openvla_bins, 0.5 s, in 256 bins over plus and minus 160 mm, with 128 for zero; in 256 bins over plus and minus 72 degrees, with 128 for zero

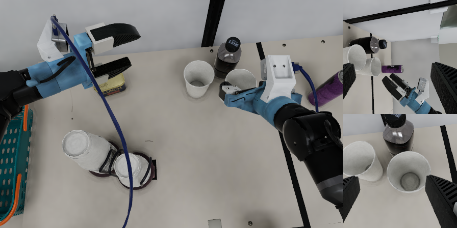R 182 -68 590, -15 -41 90, 99 -3 15, 84. L -87 -131 486, 81 -43 40, 29 -30 -91, 95. Camera 720, -1 -32 -95

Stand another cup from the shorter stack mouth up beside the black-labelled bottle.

78 154 115 127 124 106 229 128 127 128 71 157 100 255
